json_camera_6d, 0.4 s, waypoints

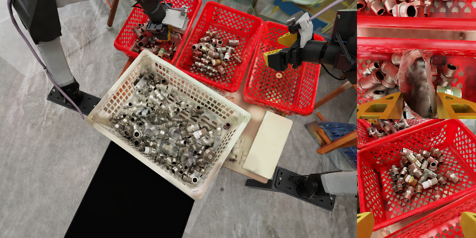R 291 -215 628, -64 -33 69, 68 -66 31, 76. L -34 -315 758, 36 24 90, -31 94 -12, 28. Camera 769, 1 -27 -96
{"right": {"position": [0.291, -0.215, 0.628], "rotation": [-0.355, -0.669, -0.653, 0.680, -0.665, 0.311], "gripper": 0.076}, "left": {"position": [-0.034, -0.315, 0.758], "rotation": [0.879, 0.236, -0.415, -0.312, 0.942, -0.124], "gripper": 0.028}}

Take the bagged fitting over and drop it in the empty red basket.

{"right": {"position": [0.235, -0.248, 0.637], "rotation": [-0.395, -0.502, -0.769, 0.486, -0.825, 0.288], "gripper": 0.075}, "left": {"position": [0.042, -0.308, 0.699], "rotation": [0.685, 0.084, -0.724, -0.315, 0.930, -0.190], "gripper": 0.000}}
